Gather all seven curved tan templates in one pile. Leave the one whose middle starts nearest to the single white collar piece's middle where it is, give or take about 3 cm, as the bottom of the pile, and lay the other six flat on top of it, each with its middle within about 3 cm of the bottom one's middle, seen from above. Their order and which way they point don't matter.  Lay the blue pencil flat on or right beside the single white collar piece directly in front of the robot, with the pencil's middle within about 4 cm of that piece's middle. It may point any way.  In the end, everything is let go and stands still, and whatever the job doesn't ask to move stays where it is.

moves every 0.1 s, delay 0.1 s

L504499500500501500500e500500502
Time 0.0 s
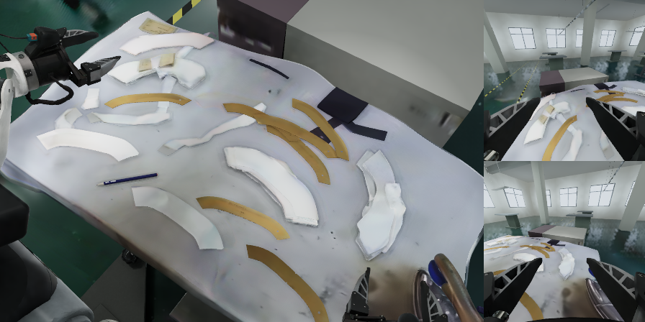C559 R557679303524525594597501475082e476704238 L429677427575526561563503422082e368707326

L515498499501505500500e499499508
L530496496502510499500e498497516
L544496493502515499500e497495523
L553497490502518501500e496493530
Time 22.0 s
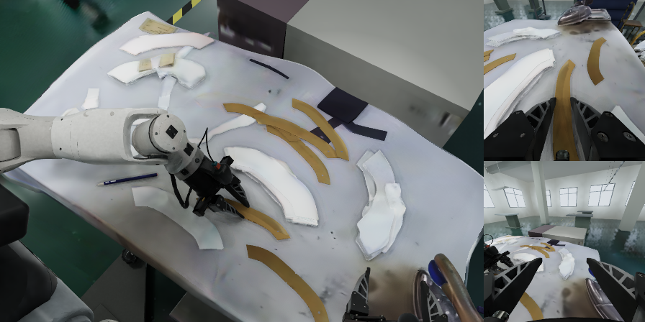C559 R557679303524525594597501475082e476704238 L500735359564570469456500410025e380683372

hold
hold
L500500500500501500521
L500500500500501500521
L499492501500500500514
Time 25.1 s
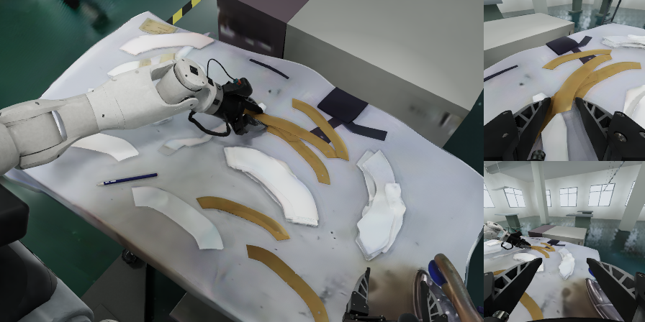C559 R557679303524525594597501475082e476704238 L513735423573567513518500402045e400678372

L499503500
L499503500
L499503500
L499502499
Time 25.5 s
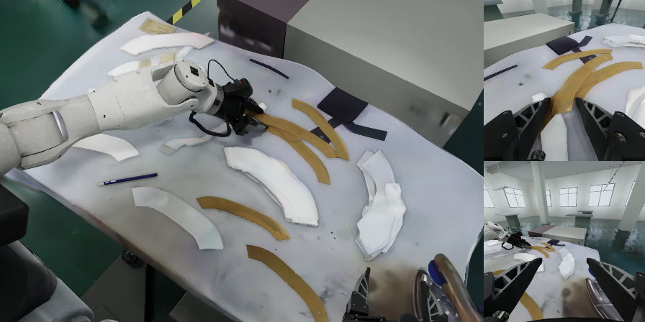C559 R557679303524525594597501475082e476704238 L513736423573567513518500402045e401678372

L498502499
L498502499
L499502500
L499502500
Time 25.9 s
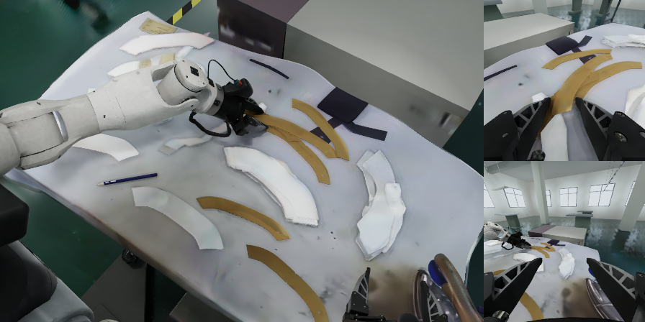C559 R557679303524525594597501475082e476704238 L513736423573567513518500402045e401678372

L499502500
L499502500
L499502500
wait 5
L499502500500499500469
L499502500500499500469
L500502497499500500481
L500502497499501500485
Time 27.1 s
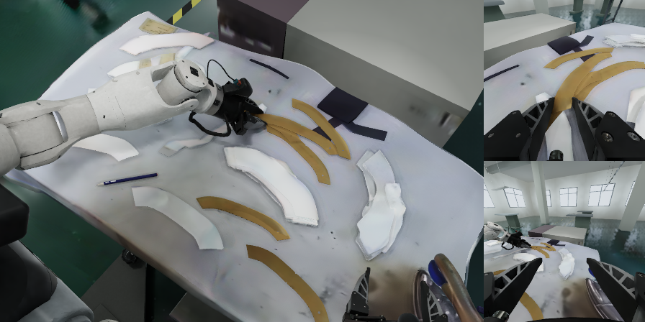C559 R557679303524525594597501475082e476704238 L513736423573567515519501402030e401678372

L500502497499501500485
L500502497500500500485
L500501498
L500501497
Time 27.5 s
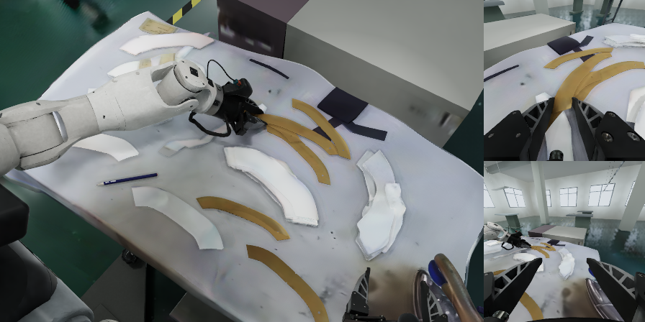C559 R557679303524525594597501475082e476704238 L513736423573567515519501402030e401678372

L499500496
L498499496
L496493495
L494486494
